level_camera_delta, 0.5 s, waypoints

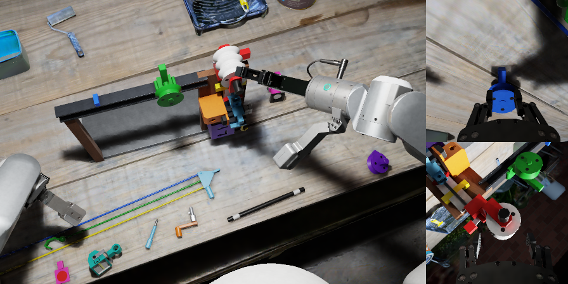R 78 642 403, -67 51 53, -68 -70 -19, 67. L -454 995 276, -28 95 16, -50 0 -87, 31. Camera 1067, 0 92 39, 100 0 0

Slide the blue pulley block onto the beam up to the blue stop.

R500500501500499501501 L496521500499500500501
